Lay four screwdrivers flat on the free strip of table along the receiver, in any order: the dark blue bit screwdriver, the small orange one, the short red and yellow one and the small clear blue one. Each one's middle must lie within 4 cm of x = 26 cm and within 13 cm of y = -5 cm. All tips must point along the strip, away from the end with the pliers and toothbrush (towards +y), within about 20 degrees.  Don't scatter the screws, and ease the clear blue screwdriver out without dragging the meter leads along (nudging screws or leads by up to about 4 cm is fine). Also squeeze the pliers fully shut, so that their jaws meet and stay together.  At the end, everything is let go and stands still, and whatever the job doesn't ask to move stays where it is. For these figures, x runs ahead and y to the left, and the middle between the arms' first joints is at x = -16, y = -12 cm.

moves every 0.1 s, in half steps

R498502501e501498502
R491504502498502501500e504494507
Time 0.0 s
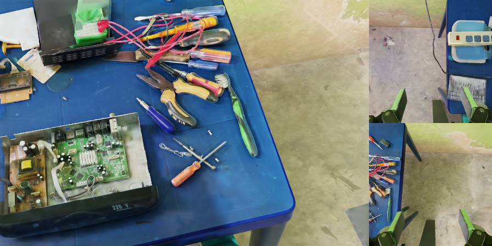C557 R583582393485590541595502530088e613534248 L330579319489588546596497528087e388534181

R480510505496504505500e508488515
R465516507494508507500e516480525
R447524510491512510500e523470537
R432530514488514513500e527460551
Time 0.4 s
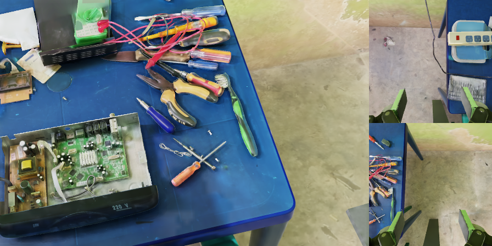C557 R580585393484591539596505527088e615533250 L330579319489588546596497528087e388534181

R419538517486518515500e528452564
R408544516483520516500e525446575
R399550514481524516500e522442585
R390556509479526517500e518440594
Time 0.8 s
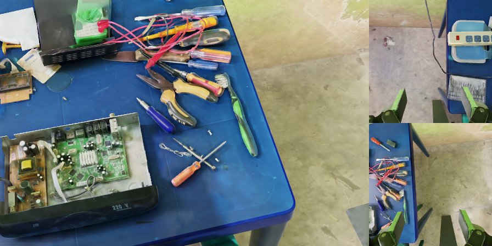C557 R568591393482593533598513516088e619527259 L330579319489588546596497528087e388534181

R381560502477528516500e512440601
R375566495475530516500e504440607
R369570485473532513500e494440612
R365574477472534511500e482442617
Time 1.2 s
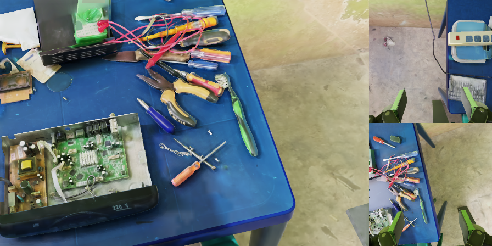C557 R551602391480595525598521500088e621519272 L330579319489588546596497528087e388534181

R363578469473534509500e471446619
R364582460471536507500e459448619
R366586451472538505500e447454618
R371588442472538503500e436458613
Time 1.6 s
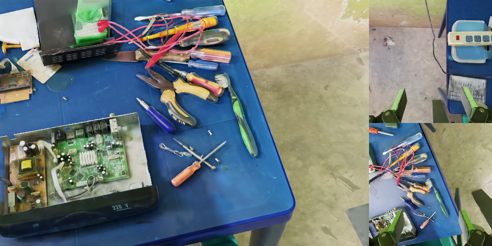C557 R533615383480597515596522481088e617513288 L330579319489588546596497528087e388534181

R375592432475540499500e425466608
R384594424476540497500e415472599
R390596418478540496500e407478588
R400596412481540495500e402484579
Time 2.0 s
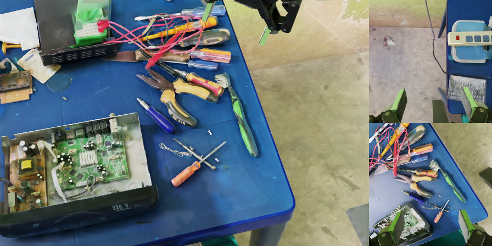C557 R517629370484599507590517461088e607509301 L330579319489588546596497528087e388534181

R411594409484538491500e398490569
R420592407486538490500e395496556
R430588408488536490500e396500546
R440586411490534491500e399506536
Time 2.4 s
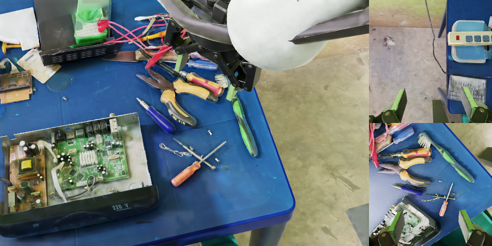C557 R507643355491600503583509445088e594508309 L330579319489588546596497528087e388534181

R449582413492532492500e403508527
R456576417492532492500e408512518
R465568424494530492500e416514512
R471560432496526493500e426514506
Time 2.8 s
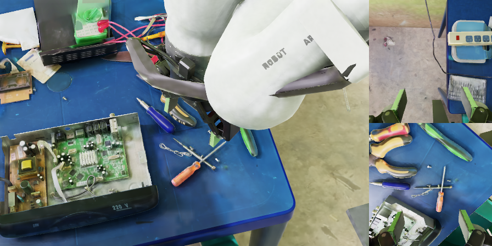C557 R503654343496600500575503434088e583509312 L330579319489588546596497528087e388534181

R475552441497522495500e435514503
R478544450499520496500e446512502
R482532460499516498500e457510498
R483522472498512499500e469508498
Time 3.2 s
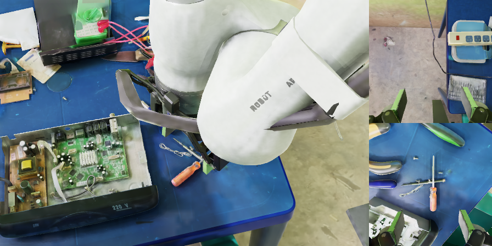C557 R502661336499600500570500428088e576510312 L330579319489588546596497528087e388534181

R486512484500508500500e480506499
R487504494499508502500
R488502499499506502500
R489500501499506502500
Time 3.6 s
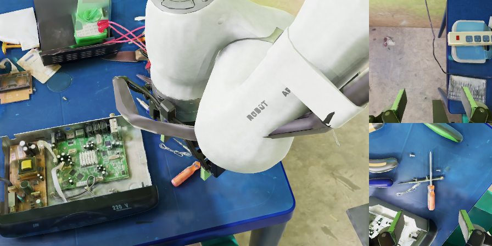C557 R501662334500600500569500427088e574511312 L330579319489588546596497528087e388534181

R490500499
R492502498
R495502496
R497502497
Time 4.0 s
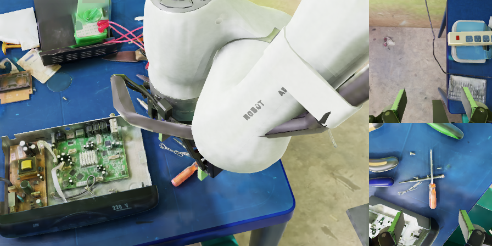C557 R500662334499600500567500426088e574511312 L330579319489588546596497528087e388534181

hold
hold
hold
hold
hold
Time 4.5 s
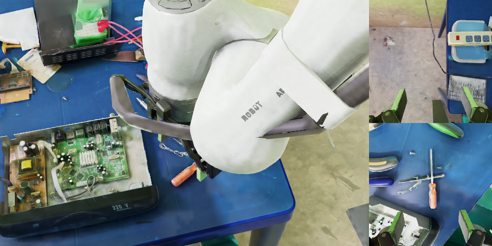C557 R500662334499600500567500426088e573511312 L330579319489588546596497528087e388534181

R502508501500500500460
R502518499500500500460
R502528499500498500460
R505534497500498500460
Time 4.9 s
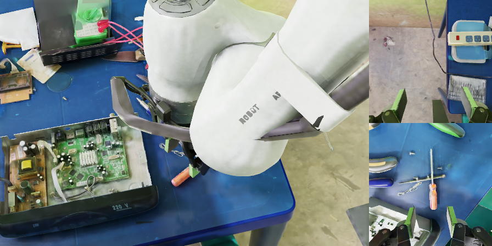C557 R500664334499600500566501425051e571512312 L330579319489588546596497528087e388534181

R505538497500496500474
R505540497500496500481
R503538497
R504534495
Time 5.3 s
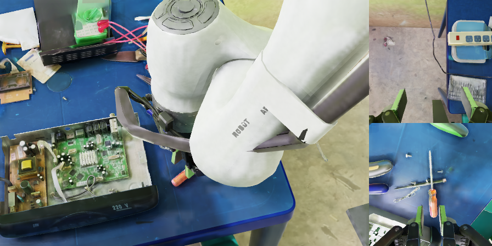C557 R500669334499600500565501424029e566514313 L330579319489588546596497528087e388534181

R502528494498494499500
R500524494498494499500
R497520495500494500500
R497516497500494500500
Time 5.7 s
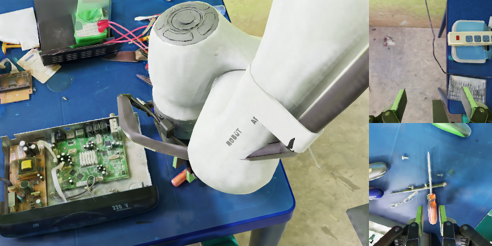C557 R501673334499600500565501424029e562515313 L330579319489588546596497528087e388534181

R497514495500494500500
R497514495498494499500
R498512493498494501500
R498510493498494501500
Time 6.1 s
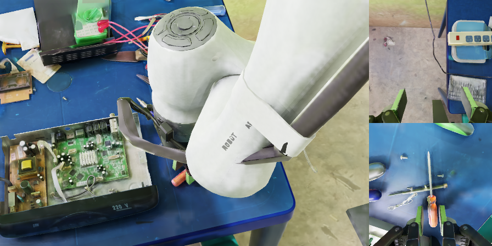C557 R501675334499600500565501424029e560516313 L330579319489588546596497528087e388534181

R499508496499494502500
R501504498500494500500
R501502498500494500500
R501500498498494499500
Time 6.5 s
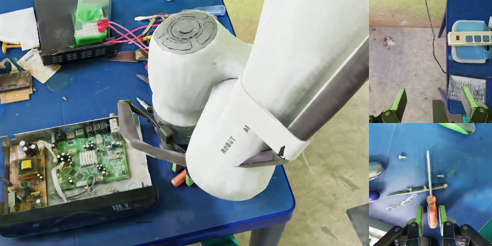C557 R500675334499600500565501424029e560517314 L330579319489588546596497528087e388534181

R501500498498494499500
R501500498498494499472
R502500501498496499472
R501500502500498500473
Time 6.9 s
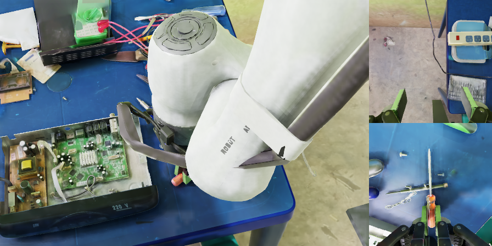C557 R500675334499600500567501426014e560517314 L330579319489588546596497528087e388534181

R501500502500500500486
R502500501500500500486
R500500500500500500486
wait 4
R500482500
R500466500
R501438498
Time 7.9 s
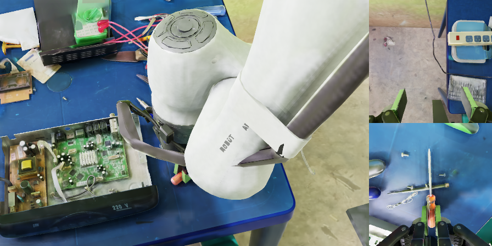C557 R500675334499600500567501426014e560517314 L330579319489588546596497528087e388534181

R504410499
R506406500
R511412499
R515434498
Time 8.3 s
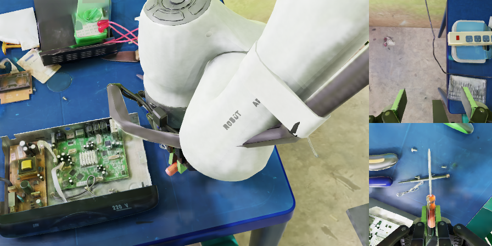C557 R498666334499600499568500427014e568513313 L330579319489588546596497528087e388534181

R520454495
R522472496
R522480496
R522482496
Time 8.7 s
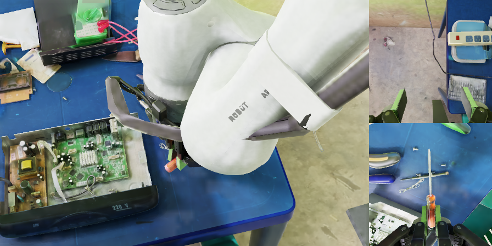C557 R498663334498600499568500427014e571512312 L330579319489588546596497528087e388534181

R522482496
R519482497
R516482494
R512484493
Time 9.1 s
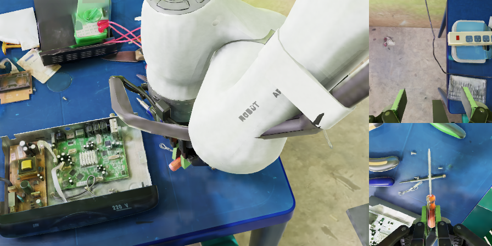C557 R500662334499600500567500426014e573511312 L330579319489588546596497528087e388534181

R506488493
R502494499
hold
R497504503
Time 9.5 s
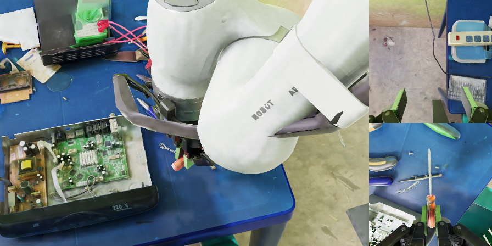C557 R501660333499600500567501426014e576510311 L330579319489588546596497528087e388534181

R497506503
R495506503
R495506503
R495506503
R495506503
R495506503
R495506503
R495506503
R495506503
R495506503
R495504503
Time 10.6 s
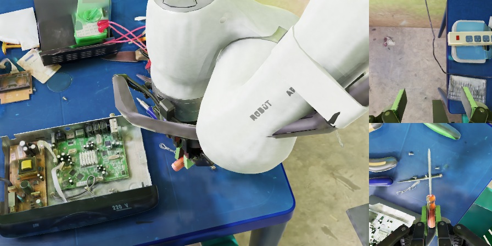C557 R501661334499600500567500426014e575510311 L330579319489588546596497528087e388534181

R496502501
hold
hold
hold
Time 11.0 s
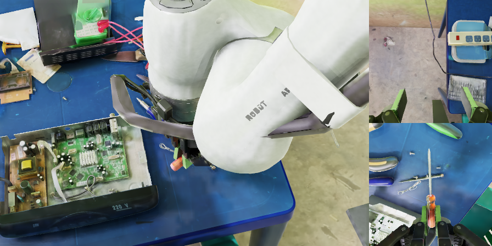C557 R500661334499600500567500426014e574511312 L330579319489588546596497528087e388534181

hold
R493498502500492500490
R484498504500482500490
R470498510500468500490
R459500514500456500490
R450504515499448498490
